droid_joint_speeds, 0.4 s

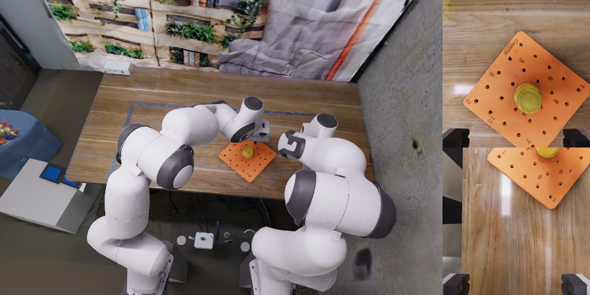R joints -23 0 9 -148 1 147 -59, 430 -359 174, 0 1 -100, 100 -1 0, 76. L joints -21 27 -16 -113 11 138 1, 498 -112 152, 0 1 -100, 0 -100 -1, 78. Camera -104 -27 1222, 47 2 -88, 7 -100 2

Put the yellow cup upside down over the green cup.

[0.00, 0.00, 0.00, 0.00, 0.00, 0.00, 0.00, 0.00, 0.00, 0.00, 0.00, 0.00, 0.00, 0.00, 0.00, 0.00]
